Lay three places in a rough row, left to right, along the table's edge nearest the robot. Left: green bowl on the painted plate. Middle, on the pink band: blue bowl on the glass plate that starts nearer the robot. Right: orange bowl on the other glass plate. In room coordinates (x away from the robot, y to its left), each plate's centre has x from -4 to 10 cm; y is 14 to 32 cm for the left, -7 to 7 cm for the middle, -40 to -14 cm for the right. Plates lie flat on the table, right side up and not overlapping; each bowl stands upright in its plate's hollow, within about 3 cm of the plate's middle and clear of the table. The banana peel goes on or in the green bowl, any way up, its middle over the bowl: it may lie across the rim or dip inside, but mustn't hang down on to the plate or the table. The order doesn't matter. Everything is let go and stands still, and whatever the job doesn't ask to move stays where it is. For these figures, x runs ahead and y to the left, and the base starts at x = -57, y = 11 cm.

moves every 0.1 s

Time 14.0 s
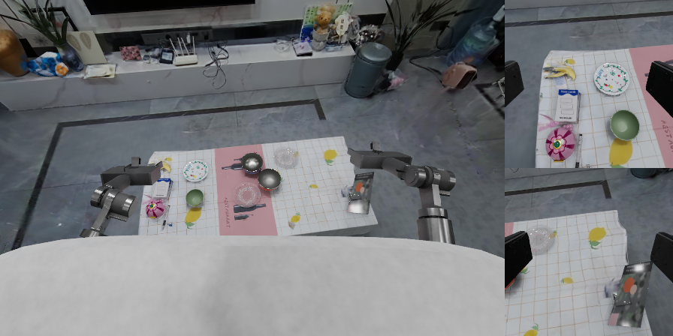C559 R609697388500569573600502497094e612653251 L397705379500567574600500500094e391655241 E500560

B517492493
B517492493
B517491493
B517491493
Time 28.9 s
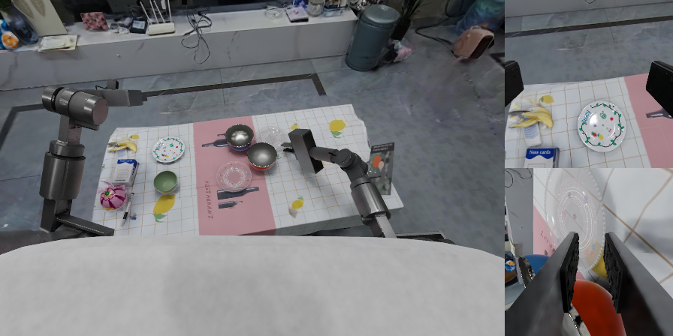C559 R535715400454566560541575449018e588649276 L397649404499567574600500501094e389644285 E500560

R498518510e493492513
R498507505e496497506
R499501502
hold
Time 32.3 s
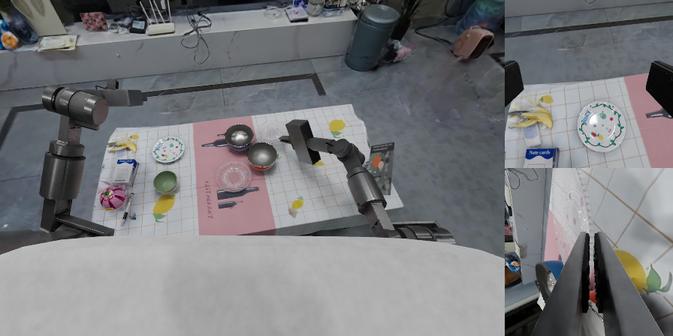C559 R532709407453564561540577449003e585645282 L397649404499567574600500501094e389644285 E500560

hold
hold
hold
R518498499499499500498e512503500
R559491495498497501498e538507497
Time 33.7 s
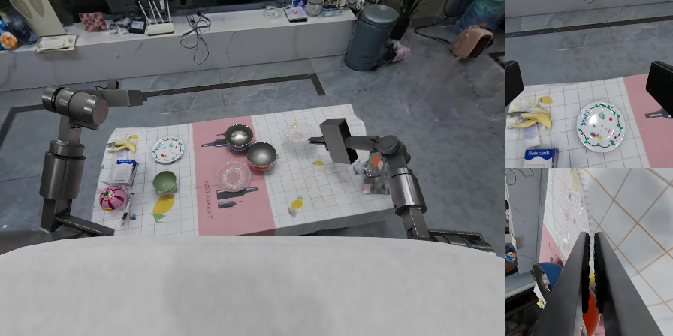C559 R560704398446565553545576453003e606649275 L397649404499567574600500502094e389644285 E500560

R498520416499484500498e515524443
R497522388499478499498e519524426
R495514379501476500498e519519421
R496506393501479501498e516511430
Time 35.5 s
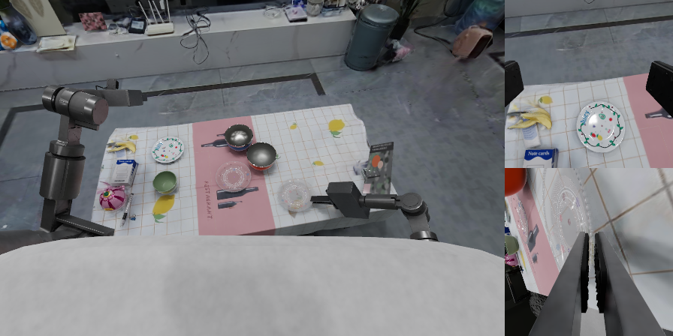C559 R558718340429564530559577475004e614658239 L397649404499567574600500501094e389644285 E500560

R500505500499499500514
R500503500499499500512
hold
hold
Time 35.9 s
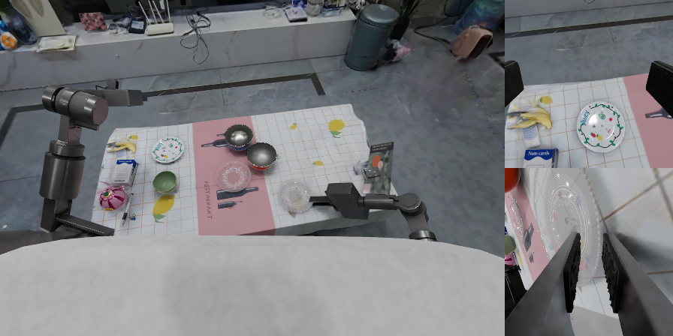C559 R558720340429565528560576475016e613658240 L397649404499567574600500501094e389644285 E500560

hold
hold
R505497498
R509493496
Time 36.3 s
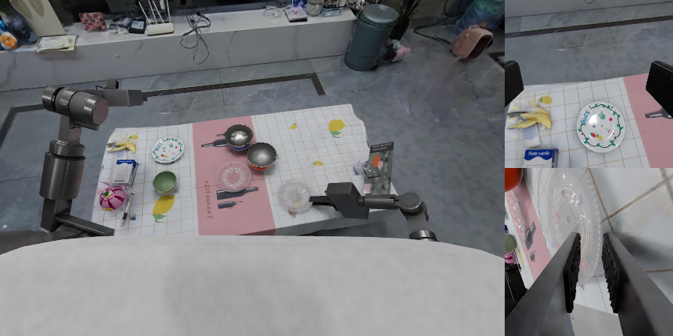C559 R558718339429565528560576476016e614658239 L397649404499567574600500501094e389644285 E500560

R507493497
R504491498
R501488499
R500487500
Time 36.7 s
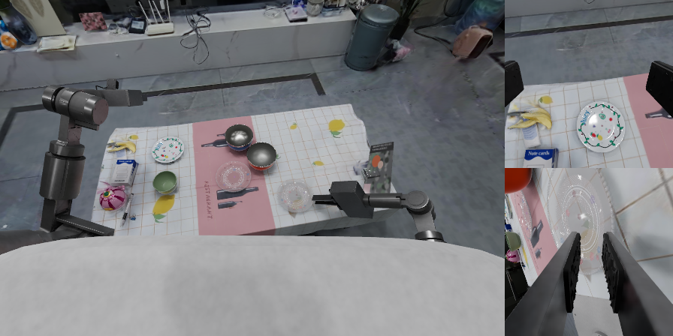C559 R560714339429564528560576476016e615658238 L397649404499567574600500501094e389644285 E500560

R501487500
R501488500
R500489500500500500520
R500488500500500500520
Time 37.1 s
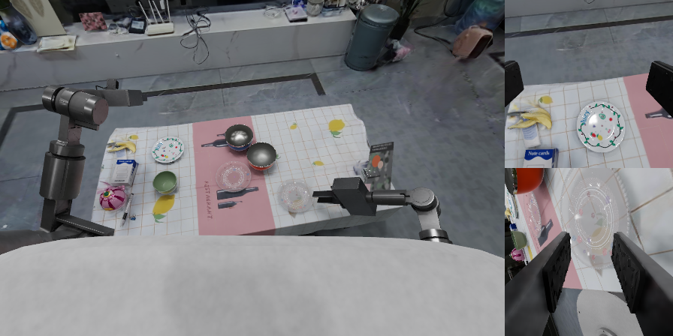C559 R560708339429564528559577476033e616658238 L397649404499567574600500501094e389644285 E500560

R500491500
R500497500
hold
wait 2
R497502504501499499500e497501504
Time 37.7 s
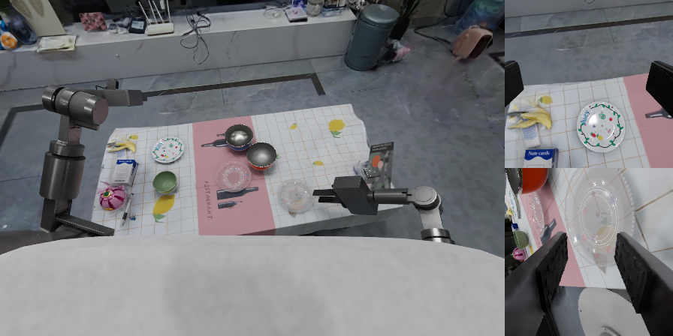C559 R560706339429565528560576476036e616658240 L397649404499567574600500501094e389644285 E500560

R487506517505496496500e489501517
R475508533509491491500e479500534
R463506545512486487500e470497550
R456502555515482483500e463491560
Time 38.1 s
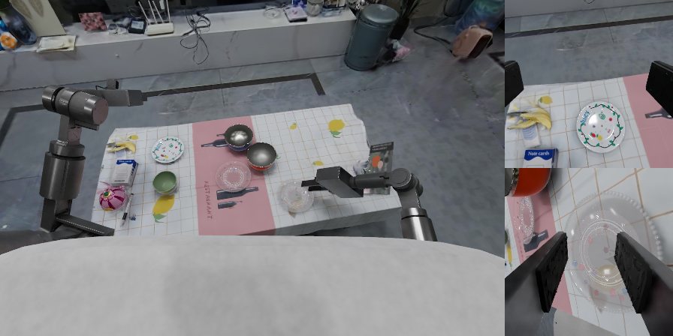C559 R552710351435571527572569493036e609657251 L397649404499567574600500501094e389644285 E500560

R452495560518479480500e459484565
R452487563520477478500e457477565
R456480562520476476500e458471562
R462473556519477477500e462468554
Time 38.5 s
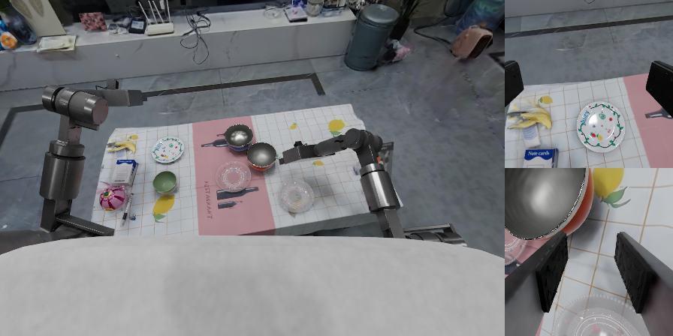C559 R531705379454584529585532542036e590647280 L397649404499567574600500502094e389644285 E500560

R470471548517480479500e468470543
R479475536513485484500e475475531
R487483522508492490500e485485518
R495494508503497496500e495494507
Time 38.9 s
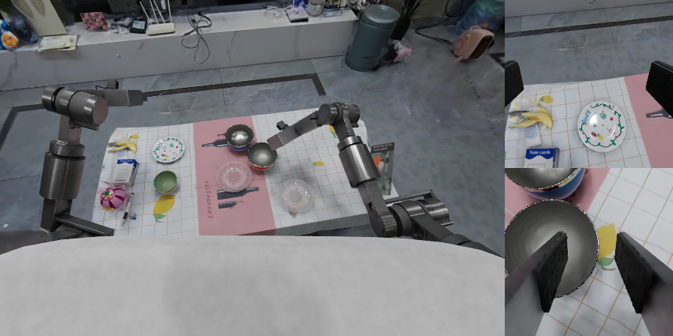C559 R522695393465586536579507561036e581638292 L397649404499567574600500501094e389644285 E500560

hold
hold
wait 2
R501506500
R503512501
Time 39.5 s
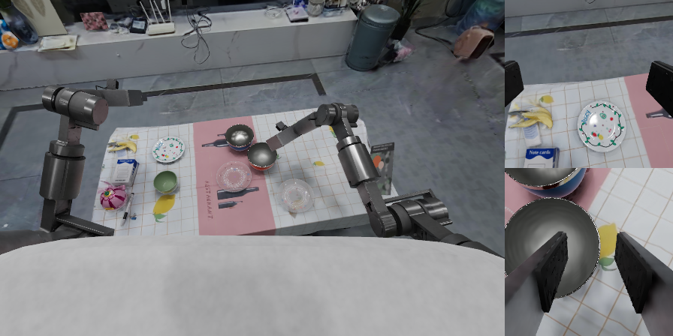C559 R522696393465587536579506561036e580637293 L397649404499567574600500501094e389644285 E500560

R503514501499501501500
R503514501
R503514500
R502510500
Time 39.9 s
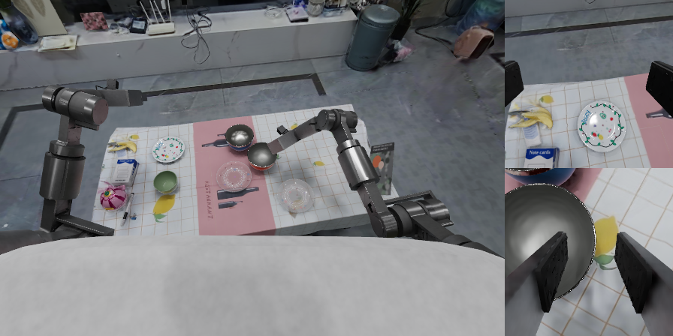C559 R523702393465587535579507561036e581638292 L397649404499567574600500501094e389644285 E500560

R500510501
R498512502
R497513503
R497513503
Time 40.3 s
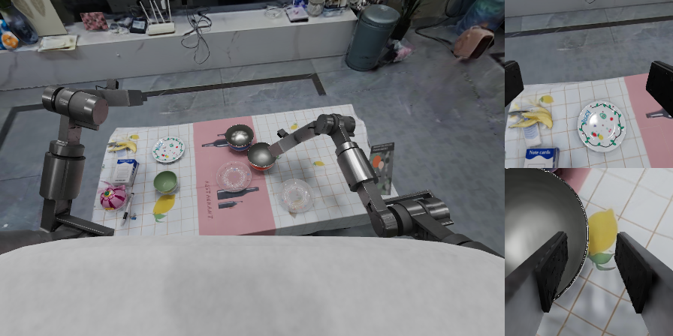C559 R524708394465587535579507560036e581638293 L397649404499567574600500501094e389644285 E500560

R498512503
R498511502
R498510502
R498508502
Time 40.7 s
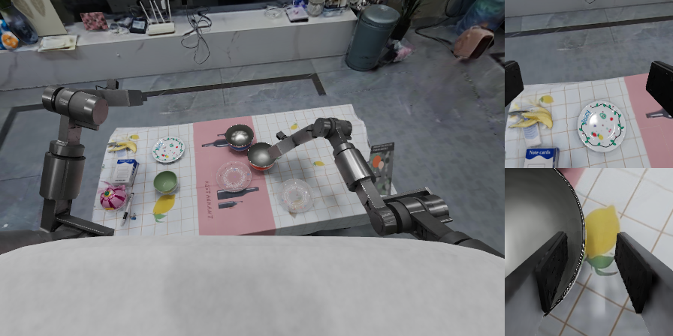C559 R524713395465587535580507560036e580636294 L397649404499567574600500501094e389644285 E500560

R499503501500500500464
R499501500500500500464
R500501500500500500484
R500501500500500500495
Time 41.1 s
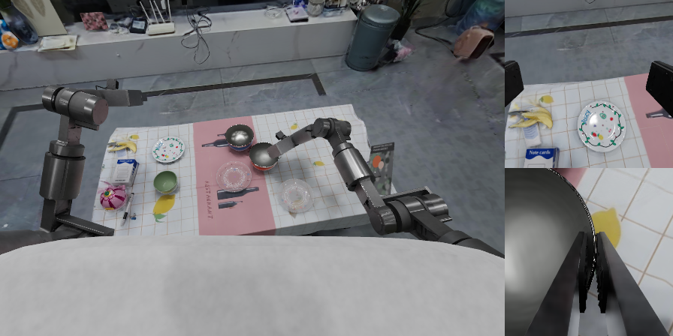C559 R523713395465587536580508560005e580636294 L397649404499567574600500501094e389644285 E500560

R500500500500500500495
R500501500500500500495
R500495500
R500488500
R500487500
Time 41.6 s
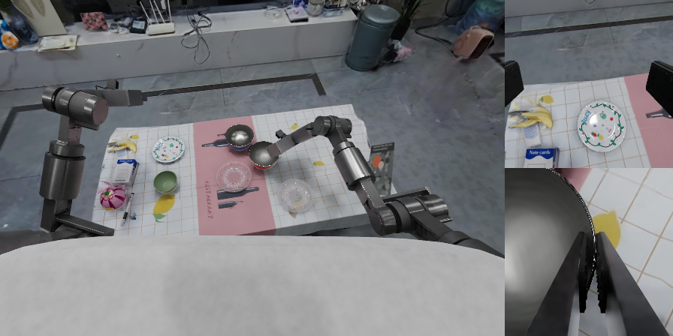C559 R523710395465587535579508561005e580636294 L397649404499567574600500501094e389644285 E500560

R500487500
R500487500e507500503
R500488500e507500503
R501493501
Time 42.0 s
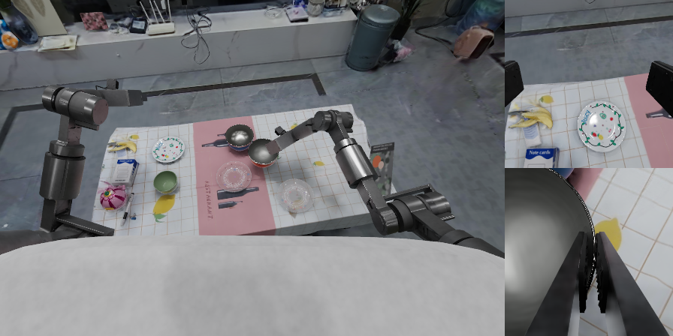C559 R522705394465587535579507561005e581636294 L397649404499567574600500501094e389644285 E500560

hold
hold
hold
R502501497500499500495e502503498
R510502488499497501495e508510490
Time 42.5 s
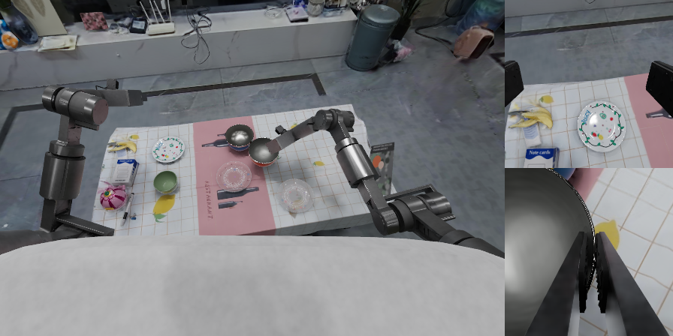C559 R523704394464586535578508562005e583638293 L397649404499567574600500501094e389644285 E500560

R520502476499495501495e515518480
R530503464499493501495e522525470
R537502456499491501495e526527464
R542501451500491501495e527526460
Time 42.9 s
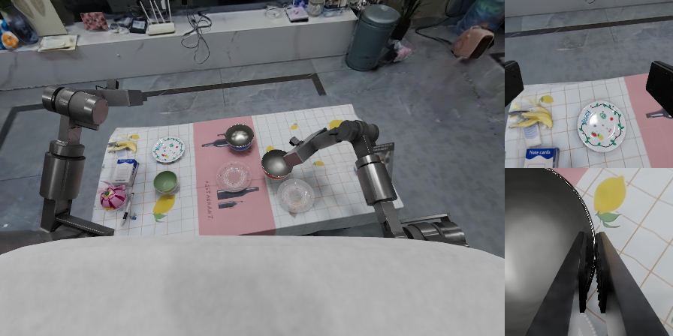C559 R536704378459586530570509571005e591647281 L397649404499567574600500501094e389644285 E500560

R543500450501491500495e527523459
R539500453500491498495e524518463
R531499462500493498495e518512471
R518499476501496499495e511508481
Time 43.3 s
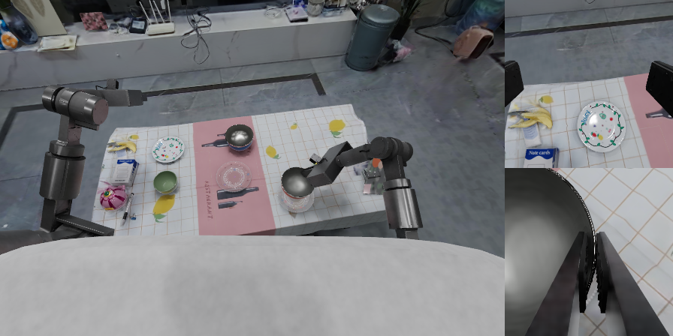C559 R551703360457587525561507579005e600654267 L397649404499567574600500501094e389644285 E500560

R507500490e505503492
R502501498
hold
hold
hold
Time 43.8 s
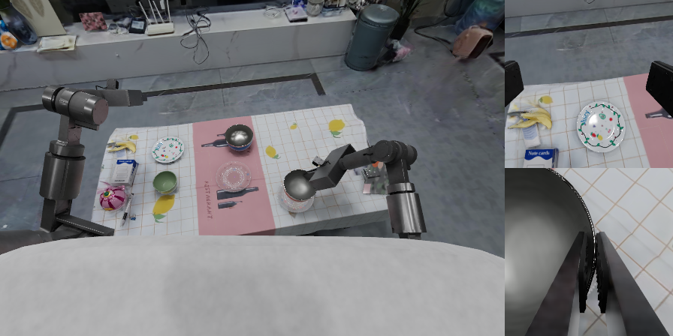C559 R552703358457587525561507579005e601654265 L397649404499567574600500501094e389644285 E500560

R499506500 L500501500500500500460
R499512500 L500500500500500500460
R500514500 L500500500500500500460
R500515500 L500501500500500500460
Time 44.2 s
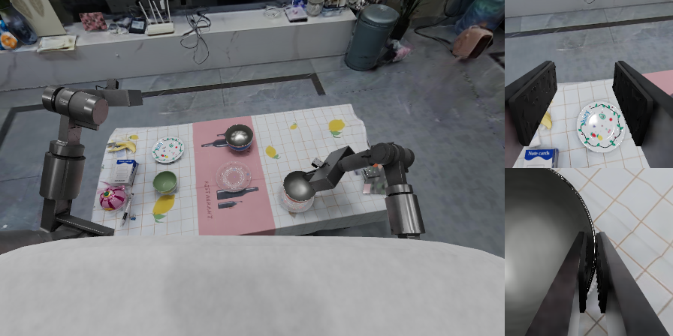C559 R552707359457587526561507579005e601655264 L397649404499567574600500501033e389644285 E500560

R499514500 L500500500500500500476
R500508500 L500501500500500500493
R500505500
R500506500
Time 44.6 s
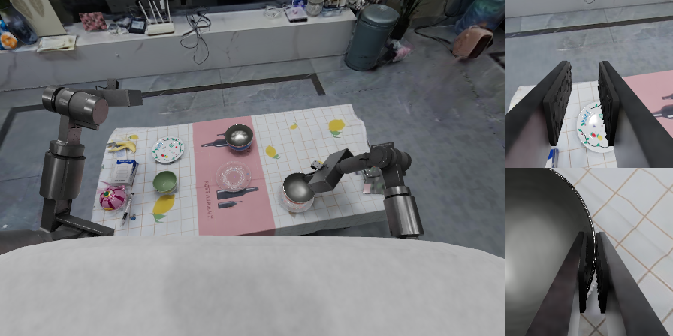C559 R552711359457587526561507579005e601655263 L397649404499567574600500501019e389644285 E500560

R500504500499500500523
R500502500499500500523
R500501500500500500510
hold
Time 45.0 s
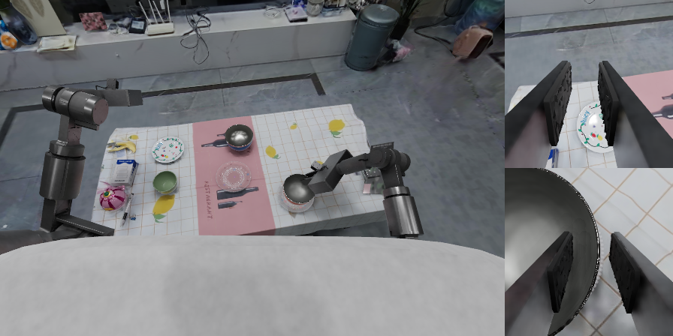C559 R552712359457587525561507579027e601655263 L397649404499567574600500501019e389644285 E500560

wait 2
R500496500
R500492500
R500492500
R500493501
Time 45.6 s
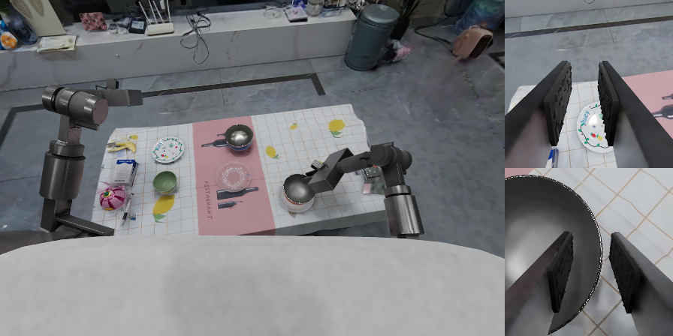C559 R552709359457587525560507579027e601655264 L397649404499567574600500501019e389644285 E500560

R500494500
R500494500 Le506501500
R500495500 Le507501500
R500496500
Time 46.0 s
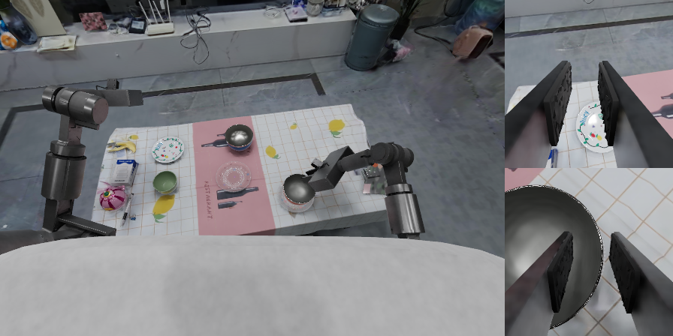C559 R551706359457587525560507579027e601654265 L397649404500567574600499501019e391645285 E500560

R500496500
R500496500
R500497501
R500497501
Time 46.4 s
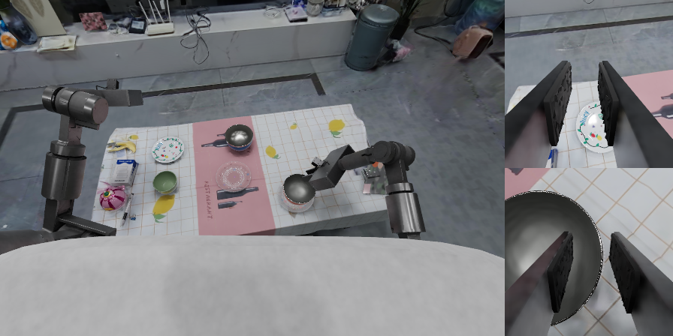C559 R551704359457587525560507579027e601654265 L397649404500567574600499501019e391645285 E500560

R500497500
R500498500
R500498500
R500497500
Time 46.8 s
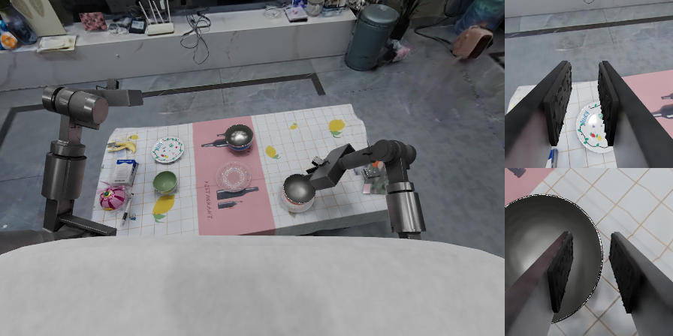C559 R551703359457587525560507579027e601654265 L397649404500567574600499501019e391645285 E500560

R501498500
R501498500
R500497500
R500497500
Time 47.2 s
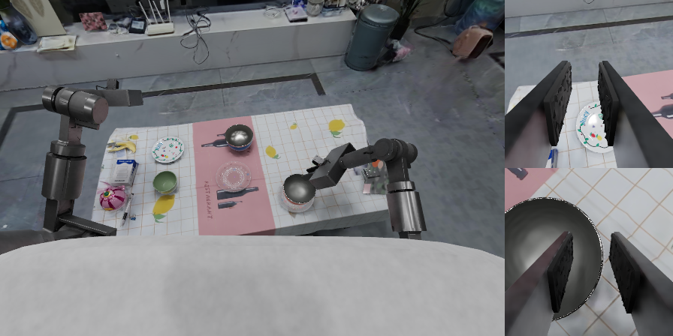C559 R551702359457587525560507580027e601654266 L397649404500567574600499501019e391645285 E500560

R500498500 Le506501500
R500498500 Le506501500
hold
hold
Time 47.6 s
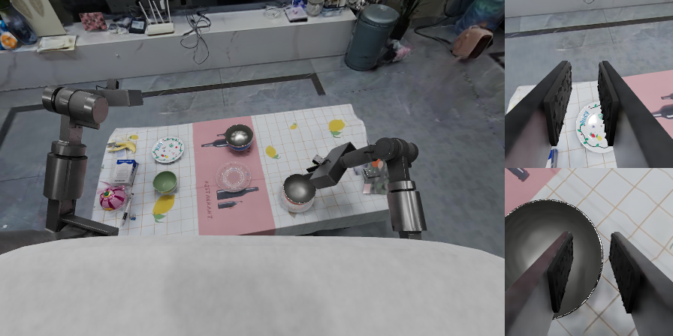C559 R551701359457587525560507580027e604653266 L397649404500567574600499501019e392645285 E500560

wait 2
R531495512500506500500e518498505
R599478533499520499500e558490513
R646457543500529499500e584480516
R621457531501523500500e569480510
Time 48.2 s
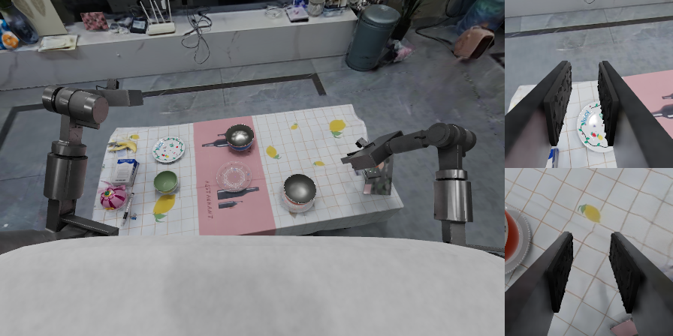C559 R594689372466587536581508558027e623649270 L397649404500567574600499501019e392645285 E500560

R552480512501510500500e530490503
R508497502
R500501500
hold
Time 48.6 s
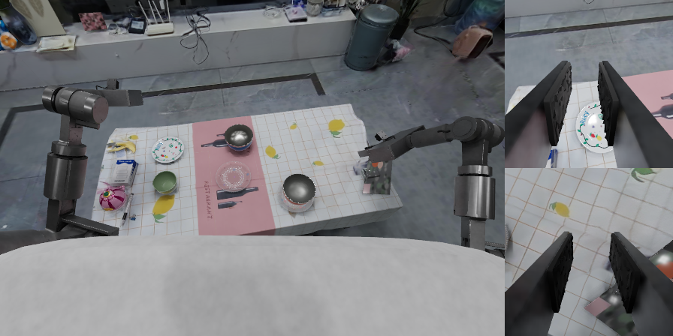C559 R602685373468587538584507553027e630647271 L397649404500567574600499501019e393645284 E500560

hold
L511512497499501496500e501504495
L539543488496502487500e504513480
L571579472491502475500e508522461
L595601450485500464500e510527445
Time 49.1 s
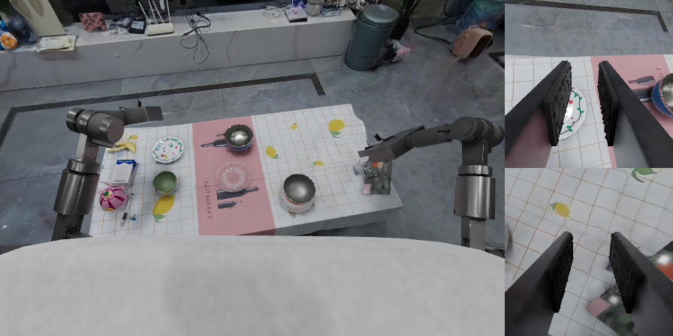C559 R602685373468587538584507553027e630647271 L419672396520571567596471502019e395651273 E500560

L605605429480496458500e511526435
L602596415477492457500e512522430
L587577414477489461500e511516434
L565554427479489469500e509509446
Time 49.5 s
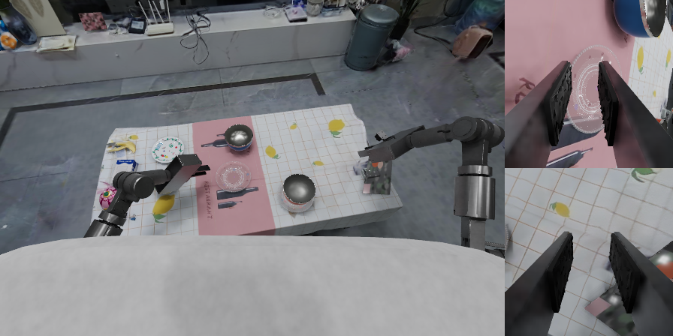C559 R602685373468587538584507553027e630647271 L459709362556567549561427530019e399659247 E500560

L537530454486492482500e506504468
L513512483495497494500e502502488
L502503497
hold
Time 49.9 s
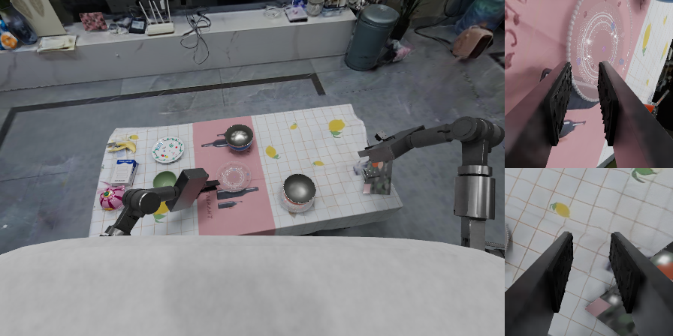C559 R602685373468587538584507553027e630647271 L466714354561564546551424539019e400660240 E500560

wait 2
L500505502e501500502
L500514507e503500507
L500516507e504500507
L501507504e502500503
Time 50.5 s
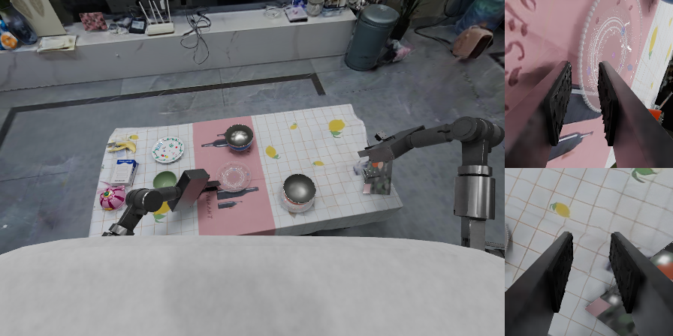C559 R602685373468587538584507553027e630647271 L466718356561564546551424539019e401660242 E500560

hold
hold
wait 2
L502505499
L505509498
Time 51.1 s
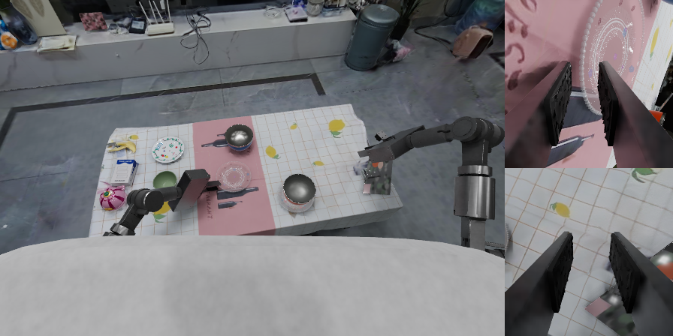C559 R602685373468587538584507553027e630647271 L466720356561564547551423539019e402660242 E500560

L505506500
L503503502
L504502503
L505501504
